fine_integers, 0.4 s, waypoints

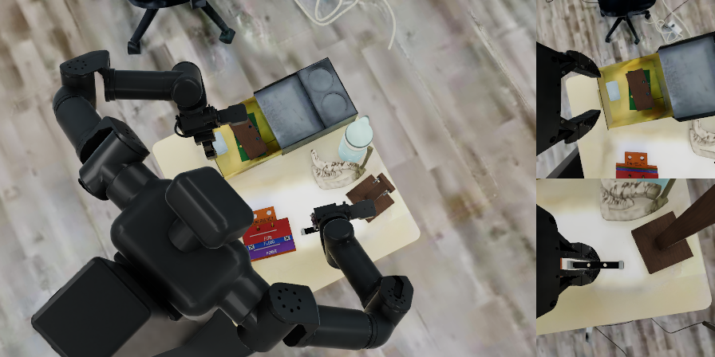R 305 -159 17, 0 0 -100, -54 -84 0, 16. L 246 251 107, 4 -3 -100, -54 -84 0, 77. Camera 9 -213 1981, 14 14 -98, 69 -72 0
30483,-15870,1729,30165,-8765,55,1611,24642,25056,10711,29994,-8827,750,7726

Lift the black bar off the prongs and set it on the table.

30682,-15825,1761,30196,-8751,85,2920,24647,25045,10719,29990,-8818,755,7838
